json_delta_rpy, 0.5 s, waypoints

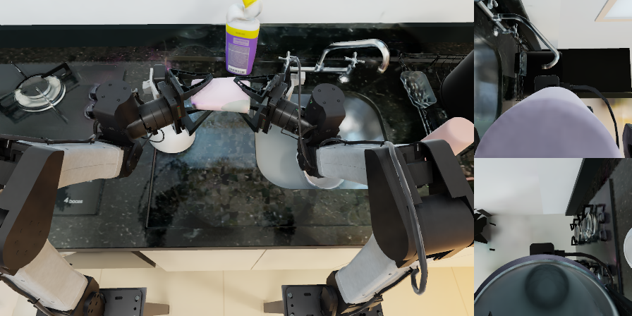R 405 -51 366, 50 87 -1, -2 0 -100, 74. L 400 21 365, 48 -88 -2, 2 -1 100, 98. Camera -5 -8 870, 45 -6 -89, -2 -100 5

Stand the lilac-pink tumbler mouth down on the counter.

{"right": {"position": {"x": 0.1, "y": 0.0, "z": 0.1}, "grip": 0.65}, "left": {"position": {"x": 0.1, "y": 0.0, "z": 0.3}, "grip": 0.79}}
